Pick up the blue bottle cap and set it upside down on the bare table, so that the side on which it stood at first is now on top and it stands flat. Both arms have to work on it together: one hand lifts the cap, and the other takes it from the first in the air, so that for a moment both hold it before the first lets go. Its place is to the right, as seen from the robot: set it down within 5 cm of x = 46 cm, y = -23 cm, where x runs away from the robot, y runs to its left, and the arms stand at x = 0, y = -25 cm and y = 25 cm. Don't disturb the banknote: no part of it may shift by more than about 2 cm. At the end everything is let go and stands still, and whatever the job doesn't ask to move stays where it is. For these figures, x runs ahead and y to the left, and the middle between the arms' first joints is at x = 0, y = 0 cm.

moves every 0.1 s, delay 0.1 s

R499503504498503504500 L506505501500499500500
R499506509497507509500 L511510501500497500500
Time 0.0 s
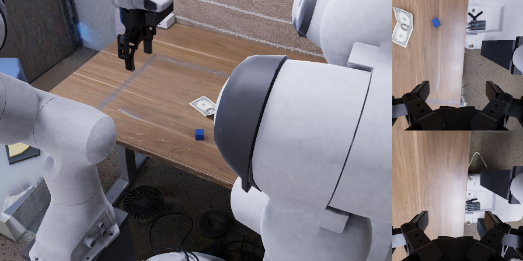C545 R579647411497600497459496409085e532559306 L464648463498600498460497408085e418559357

R498510515494512515500 L519518502500495500500
R499514520492515519500 L526526501500493500500
R499516522489516522500 L531532500499492500500
R499517524488517523500 L532534499499492500500
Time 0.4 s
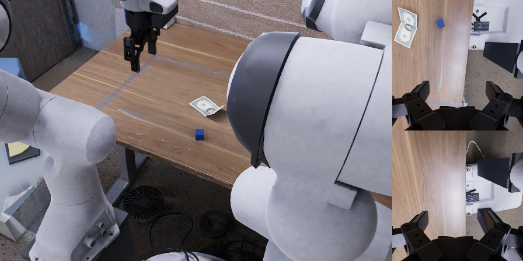C545 R577649414485599496451489414085e536556312 L468650464498600499463499407085e420558359

R499517525488517524500 L531535499498492499500
R499516526488517524500 L531534499499491499500
R499516526488517524500 L530534499499491499500
R498515525488516523500 L529535499499491499500
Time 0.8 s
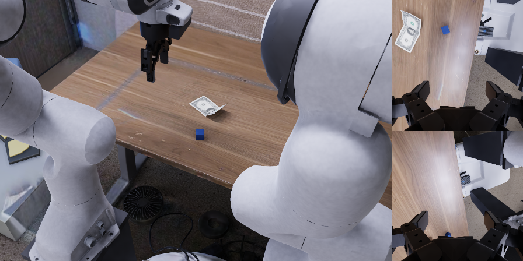C545 R576654421459591493441468426085e545552329 L477659465498600500470499404085e424555367

R498515525488516523500 L529535498498491499500
R497514525488516523500 L528536498498491500500
R497514525488516523500 L528536498499491500500
R498513525489516524500 L528536499499491499500
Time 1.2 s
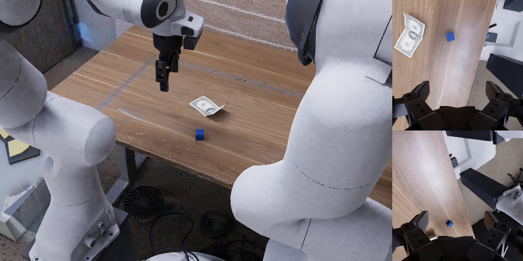C545 R575658426442581493439451437085e552552341 L484666466498600500477500403085e428553373

R498513525489516524500 L528536499499491499500
R498513525489516524500 L527537499498491499500
R497513525489516523500 L526537499498491499500
R496513526489516523500 L526537499498491499500
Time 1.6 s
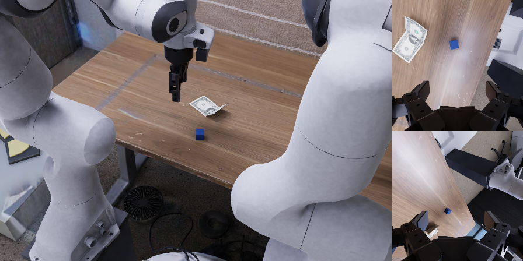C545 R573662434423564499443431454085e560555356 L491676466499600501484501401085e434552383

R495513525489516524500 L526538499498491499500
R495512525490516524500 L526538500498491499500
R494512524490516524500 L525539501498491500500
R494511524490516524500 L523540502499492500500
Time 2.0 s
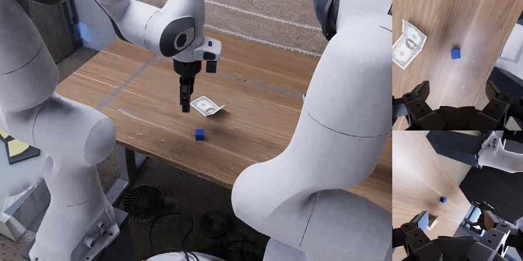C545 R570665440413549507452418468085e565559365 L496685466500600501491501400085e439552391

R493510523490516524500 L520541502499492500500
R492510523491515524500 L517541502499492500500
R495507517493510518500 L513532502499494501500
R493506516493511518500 L510529502499496501500
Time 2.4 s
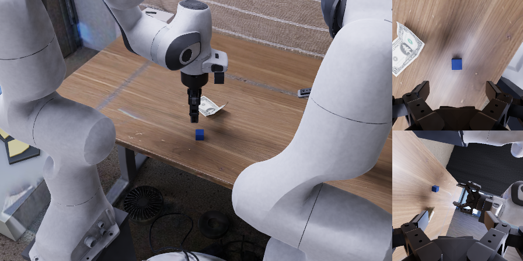C545 R567668446407531519466408482085e570563372 L500695466500600501498501400085e444553401

R491504517493512518500 L509527502
R493502514495509515500 L508521501
R491503511495509515500 L506519501
R490502509495509515500 L505516501
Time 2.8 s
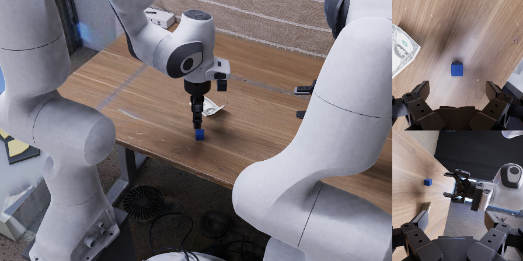C545 R565671451406518528478403490085e573567377 L502701466500600500500500400085e448555408

R490501508495509515500 L504514501
R491501506495508514500 L503512501
R491501505496507513500 L503511501
R492500505496507512500 L502510501
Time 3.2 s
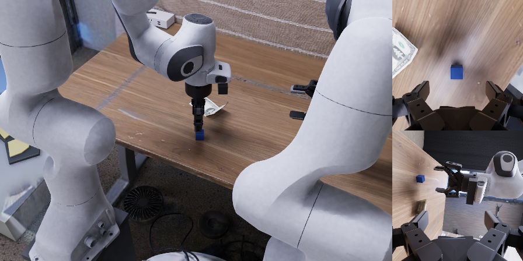C545 R562671453407510534487401495085e575569379 L503703466500600500500500400085e449556410

R492499504496507512500 L502510501
R492499503497507511500 L502509501
R495498502498505509500 L502508502
R497498500499503507500 L501508502
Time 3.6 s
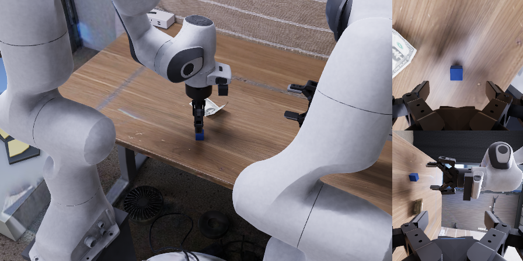C545 R560672455408504540495400499085e575570380 L503704466500600500500500400085e449556411

R499498500499502506500 L501507502
R500498500499502505500 L501507502
R500498500499502505500 L501507502
R500498500500501504500 L501506501
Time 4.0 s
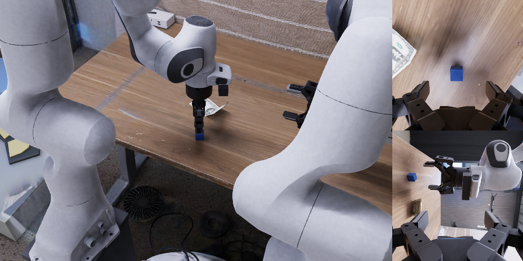C545 R559672455409503540497400500085e576570380 L503704466500600500500500400085e449556411

R500499500500501504500 L501504501
L501502500
hold
hold
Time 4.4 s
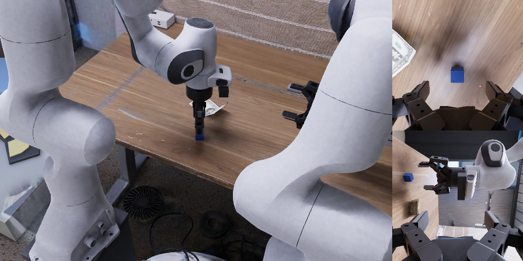C545 R559672454409499542501400500085e577571380 L503706467500600500501500400085e450557413

hold
hold
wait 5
L500507500500501500493
L501515501500501500493
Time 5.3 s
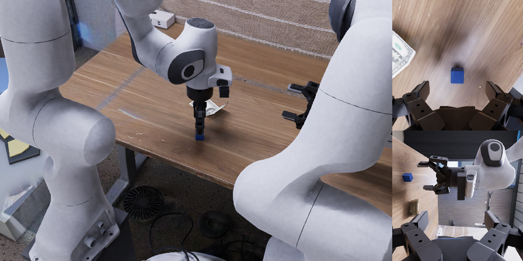C545 R559672455409499542501400500085e577571380 L503706467500600500501500400084e450557413

L501520500500501500488
L501524499499501500493
L501522499499500500487
L502519500499500500492
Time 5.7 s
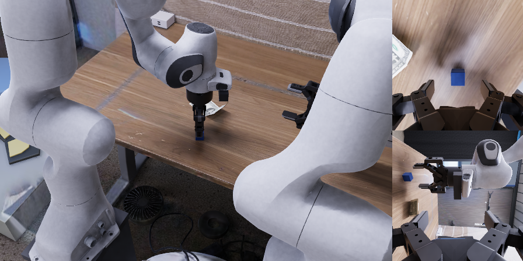C545 R560671455409499542501400500085e577571380 L503710467499600501500501400068e452559416

L503513501499500500488
L503510502499500499493
L503507502500500499488
L502506502500500500493
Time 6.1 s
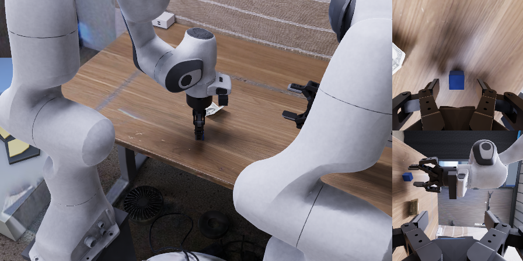C545 R560671455409499542501400500085e577571380 L503713467500600500500500400055e453560419

L502505501500500500489
L502505501499500500494
L502504501499500500491
L502504501
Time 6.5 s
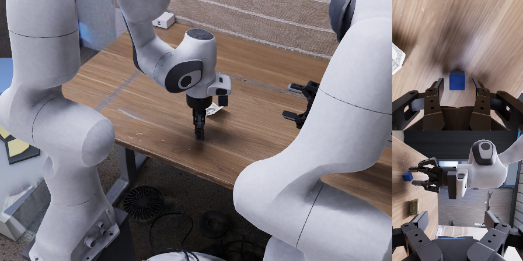C545 R560671455409499542501400500085e577571380 L503713467500600501500501400042e453560419

L502504501
L501503500
L501502500
hold
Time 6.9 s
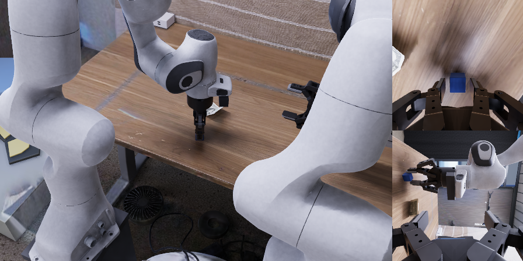C545 R560671455409499542501400500085e577571380 L504714467499600500500500400038e454561420

hold
hold
hold
hold
L499499500500500500462
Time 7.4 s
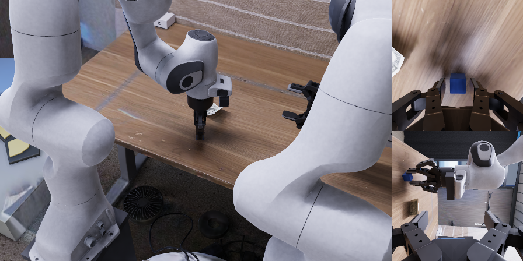C545 R559671455409499542501400500085e577571380 L504714467500600500500500400038e454561421

L499499500500500500462
L499499500500500500465
L499499500500500500475
L499499499500500500477
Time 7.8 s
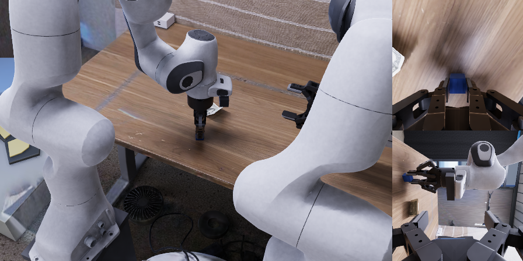C545 R559671455409499541501400500085e577571380 L504714467500600500500500400023e454561421

L499499499500500500477
L499499499500500500477
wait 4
L500490499499503498490
L501481499499507496490
L503474499497511490490
L502469498495514486490
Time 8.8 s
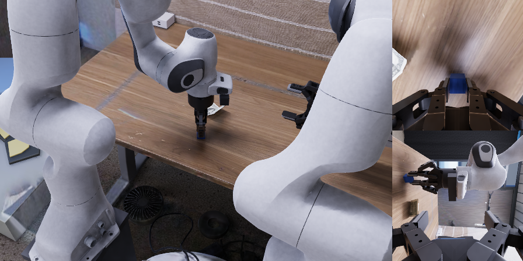C545 R559671455409499541501400500085e577571380 L505712467503600499497499400023e453560420

L501469497494516484490
L501470496495518483490
L504471495496519482490
L508472494496519481490
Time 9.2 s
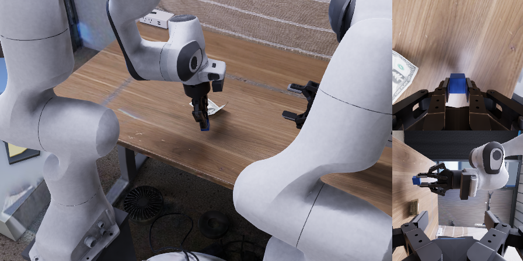C545 R559671455409499541501400500085e577571380 L508704468520598492483495402023e448557415

L512472495497518480490
L516472496498518479490
L520471498497514477490
L523470498495511476490
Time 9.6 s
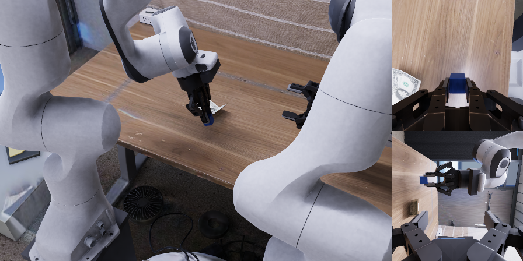C545 R559671455409499541501400500085e577571380 L510697466536592484467497406023e446555410

L526470499493507475490
L528470500492505475490
L530470500491503474490
L531471501490502474490
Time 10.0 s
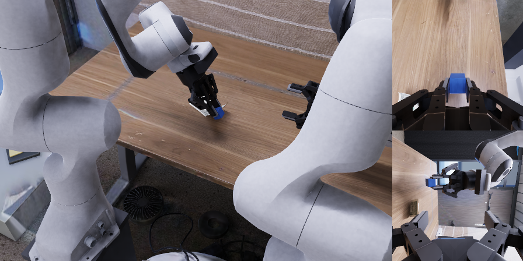C545 R559671455409499541501400500085e577571380 L518688465557578474460499408023e444555409

L531474501490501474490
L532477501490501473490
L533480501489501473490
L534481502489501473490
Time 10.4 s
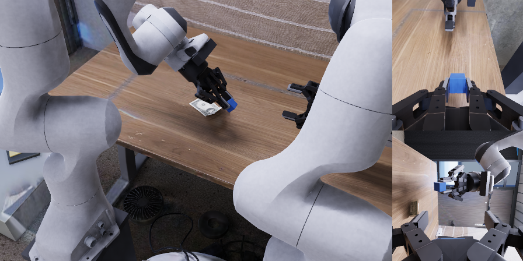C545 R559671455409499541501400500085e577571380 L526680463574559467459499409023e443556413

L535483502489500473490
L536484502489500473490
L535487501489500473490
L533489502490500475490
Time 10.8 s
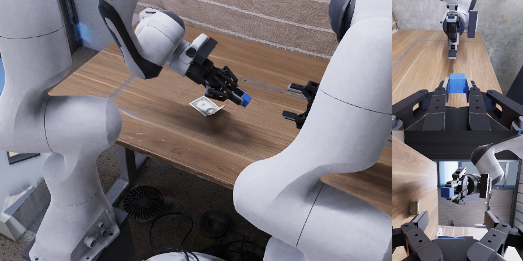C545 R559671455409499541501400500085e577571380 L534675461584539462459499409023e442559421

L527492503492500479490
L523495504493500482490
L520495504494499484490
L518496503495499486490
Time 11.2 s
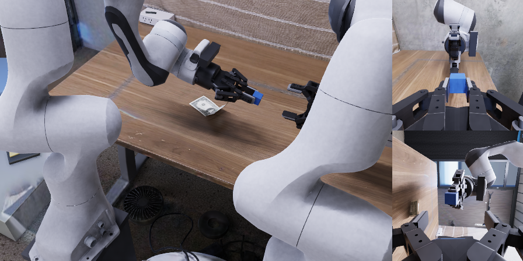C545 R559671455409499541501400500085e577571380 L542673460589519459458499409023e441564431

L515496503496499488490
L514497502496499489490
L514497502496499489490
L514497501497499489490
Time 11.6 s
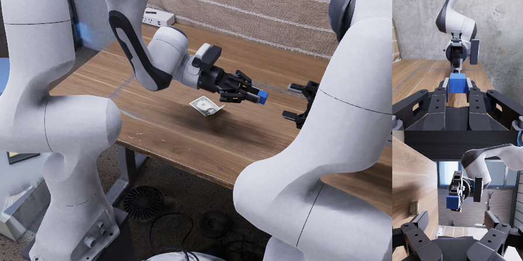C545 R559671455409499541501400500085e577571380 L544672460590511459458499409023e441567436

L513498501497500490490
L511498501498500491490
L509499503498499493490
L507499503499499495490
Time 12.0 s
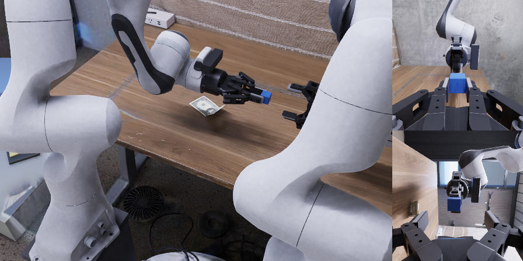C545 R559671455409499541501400500085e577571380 L547672459591504458458499409023e441570439

L506498503499499496490
L505498503500499496490
L505498503500499496490
L504499502500499497490
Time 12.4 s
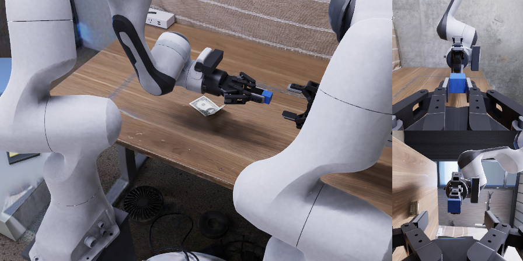C545 R559671455409499541501400500085e577571380 L547672459591502459459499409023e441570440

L503500502
hold
hold
hold
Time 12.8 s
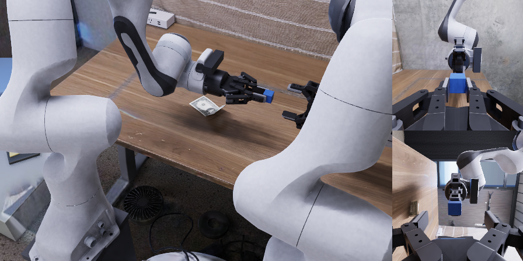C545 R559671455409499541501400500085e577571380 L548672460591500459459500409023e441572442

hold
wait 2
R495501503500500500493
R490502506500500500493
R489502507
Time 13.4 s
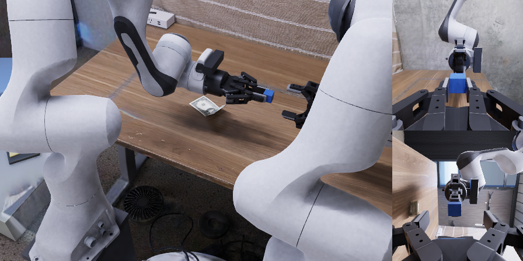C545 R559671455409499541501400500080e576571380 L548672460591500459459500409023e441572442

R488502508500501499493
R490502510500502499493
R490501510500502500495
R492501509
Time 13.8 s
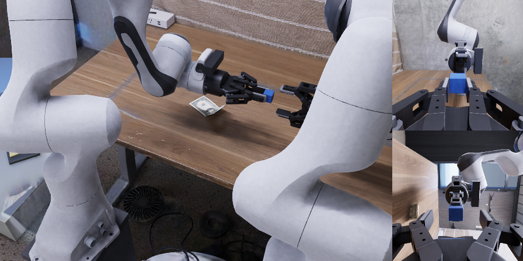C545 R555672456408500540500400500071e575571381 L548672460591500459459500409023e441572442

R493501509500502500492
R494501509500502500492
R495501508500503500486
R496500508500503500494
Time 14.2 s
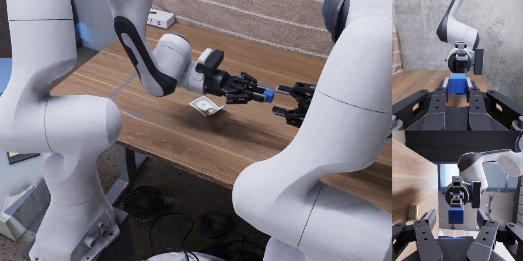C545 R554672456408500539500400500060e574571381 L548672460591500459459500409023e441572442

R496500507500503500489
R497500507500502500493
R498500507500502500487
R498500507500502500493
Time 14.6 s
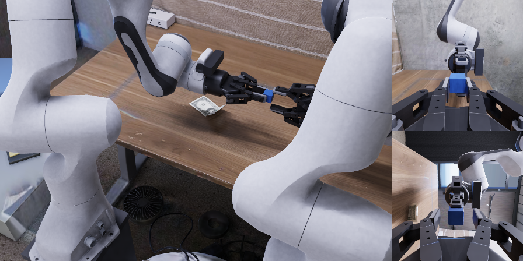C545 R553672457408500540500400500050e574570381 L548671460591500459459500409023e441572442

R499500506500502501489
R499500506500502501495
R499501505500502501460
R500501503500502500462
